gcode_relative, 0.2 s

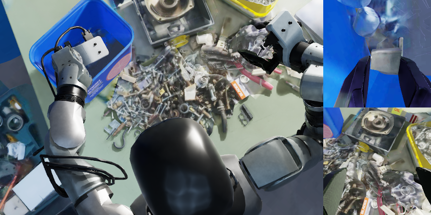R 241 -274 203, 74 33 -59, 37 -93 -5, 82. L 412 114 55, 31 1 -95, -95 -7 -31, 29. Camera 38 43 1016, 18 -9 -98, -42 -91 0

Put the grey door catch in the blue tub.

T2 G91 G1 X-0.1 Y-1.3 Z-5.2 A0.0 B0.0 C0.0 S0.0
